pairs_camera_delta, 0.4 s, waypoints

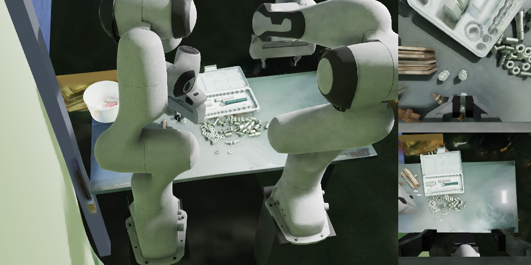R 256 -221 1320, -2 68 73, 99 -9 11, 78. L -74 -53 1514, -15 76 63, 74 51 -44, 7. Camera 1137, 1 -67 -74

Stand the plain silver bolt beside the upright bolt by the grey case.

L: position x=-9 y=+0 z=+10 rotation rx=-0.7 ry=+0.7 rz=+0.8 grip=-4
